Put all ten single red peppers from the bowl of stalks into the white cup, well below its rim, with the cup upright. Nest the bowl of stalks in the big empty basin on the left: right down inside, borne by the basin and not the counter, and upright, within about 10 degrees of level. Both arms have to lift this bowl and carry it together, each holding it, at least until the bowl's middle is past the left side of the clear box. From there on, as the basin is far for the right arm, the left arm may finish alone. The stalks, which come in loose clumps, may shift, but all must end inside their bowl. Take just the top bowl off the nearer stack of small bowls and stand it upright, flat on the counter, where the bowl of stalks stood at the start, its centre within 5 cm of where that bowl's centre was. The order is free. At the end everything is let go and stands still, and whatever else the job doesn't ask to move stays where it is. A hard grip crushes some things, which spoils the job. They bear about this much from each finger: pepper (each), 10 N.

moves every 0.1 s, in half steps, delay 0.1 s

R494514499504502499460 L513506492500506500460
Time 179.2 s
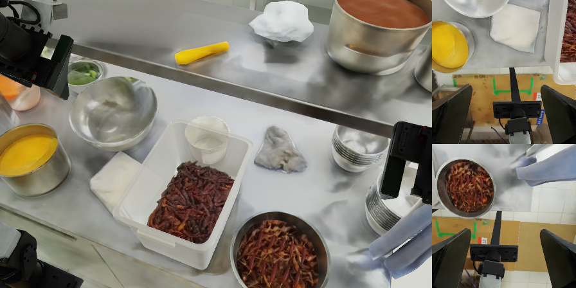C551 R572608309516588545594500466087 L415608373519588544592500461087

R489528498508502501460 L525514483502510500460
R479548498514504499474 L554530464504522501474
R475548498524506498500 L580532447510532500500
R472550505532508496500 L604534434518542497500
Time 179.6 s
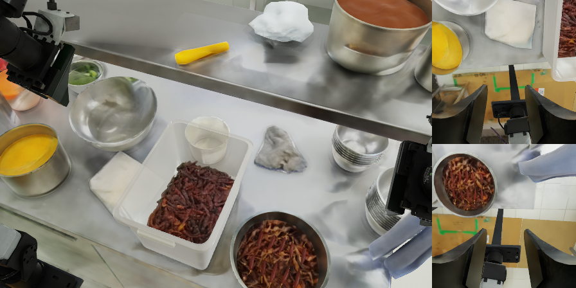C551 R570617307515589543593502464046 L420614369521589539588500453047

R474548515536508496500 L614538433522542496500
R478552526538506495500 L622544433521544494500
R481552532538504495500 L625546437521542492500
R486552535538502495500 L627544440523540490500
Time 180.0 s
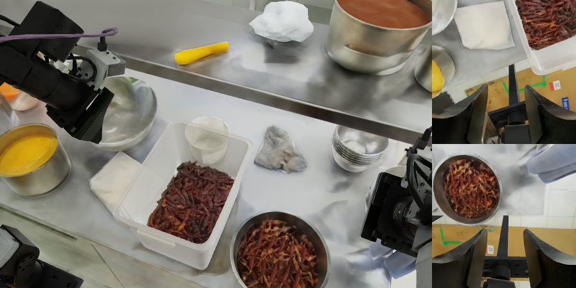C551 R565631304518584552592504461045 L442625353534588534567503426046

R491550538538502495500 L627540440522538486500
R493550542538498495500 L631532440521538482500
R496550545538496495500 L635528439521538480500
R499548549538494495500 L640526434520540478500
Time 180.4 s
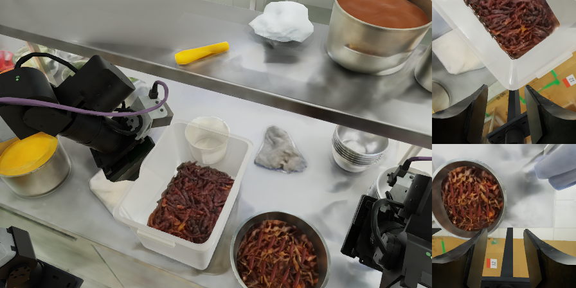C551 R563644305519579558592507461045 L459633341544585529547506412046

R503546552537492493500 L644532431516540479500
R506544554537490493500 L646536429514540479500
R508542555539490493500 L647530427514542477500
R510542557537488491500 L650524422511544474500
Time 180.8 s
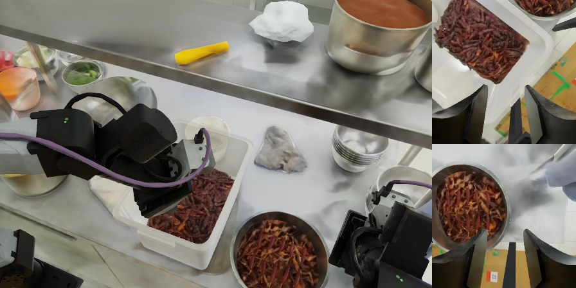C551 R563658308517574565593510464045 L480640327555581520523509403046

R514542556535490492500 L650520420511546474500
R519544558531490492500 L653518413509548472500
R518546556529492491500 L658512408507552470500
R520546555527492491500 L663504403504554467500
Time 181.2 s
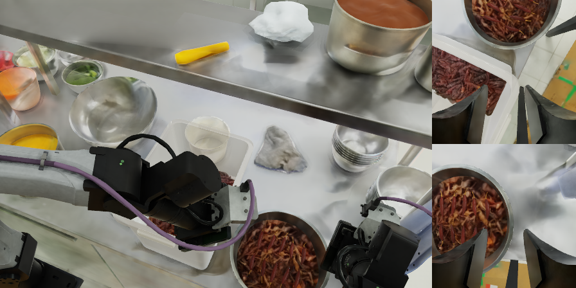C551 R563672312515569571593513467045 L499650314562578510501512401046

R521544557526494489500 L667496401501554463500
R520530555525494489500 L648518408500548465500
R519516551525496489500 L631540417499544470500
R516490546525496489500 L602564437497532474500
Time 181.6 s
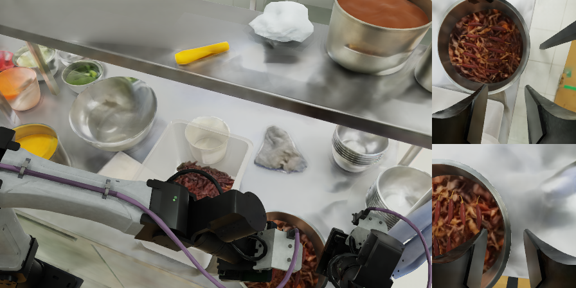C551 R565686316515568572594514468045 L522661300570571494477514404046

R513478536523496490500 L584572450498524478500
R507476527519496492500 L570572461498516478500
R501482518513496496500 L557578467496512480500
R498490511508496499500 L542572472497510484500
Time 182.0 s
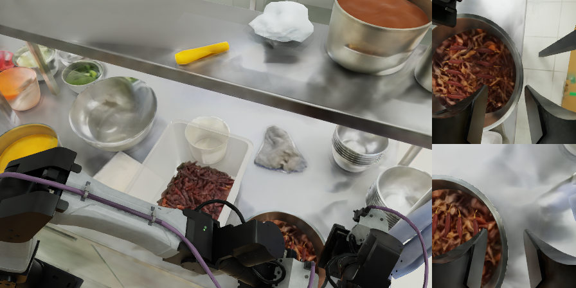C551 R567684319517562576594513469045 L530674296572569489472515405046

R496492509506496499500 L530564474498510488500
R497494507506496499500 L524532477498508490500
R497496505 L520506478498508488500
L516496479498508490500
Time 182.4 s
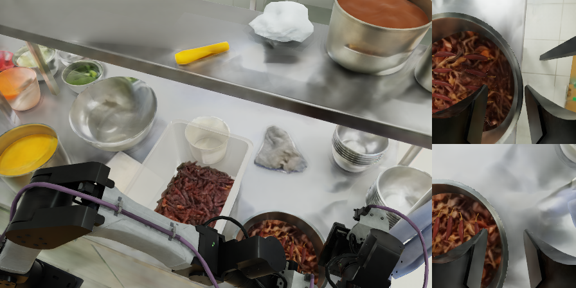C551 R566683320517560578595513470045 L533684296573567489471515405046

L513498481499508492500
L507502481497508496500
L507502481497508496500
L505504483497508496500
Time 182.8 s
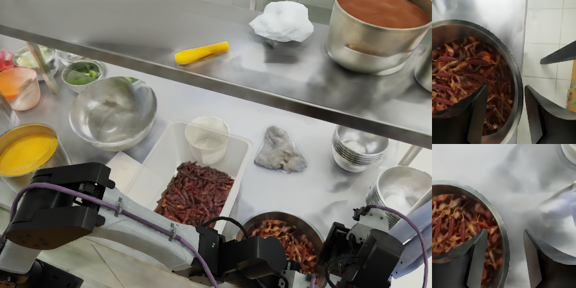C551 R566683321516559579595513471045 L534683295575565488471516406046

L502504489
L501504496
L498504498
L496506501
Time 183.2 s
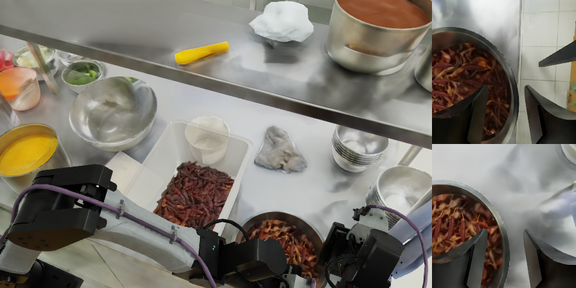C551 R566683321516559579595513471045 L535683293576563485468515406046

L496506503
L496504503
hold
hold
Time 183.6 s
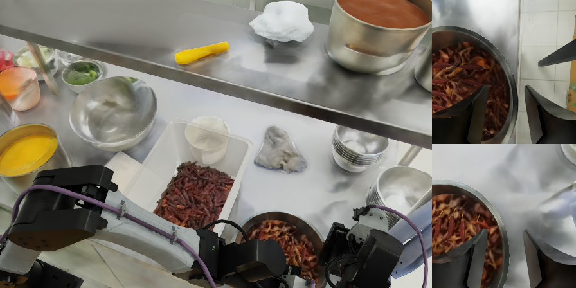C551 R566683321516559579595513471045 L535684293575564485468515406046

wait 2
R492524489491500506500 L495522505503498506500
R484546480484498511500 L489542506504496509500
R479564471477498516500 L485562509504496513500
R476568468475498517500 L482570511505494515500
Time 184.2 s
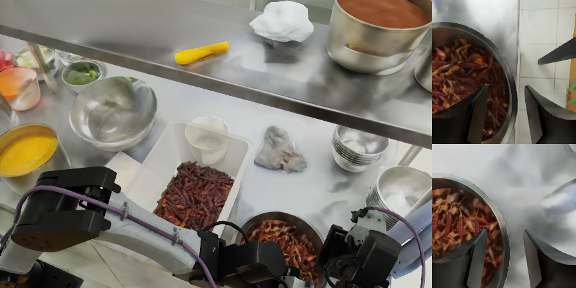C551 R565687319514563576595514471045 L534687293574566485468515407046

R477554474480496516500 L486556513506494513500
R480542479484496513500 L490540512506494509500
R488522488491498508500 L496518511505494505500
R493510495497498505500 L500506510504494501500
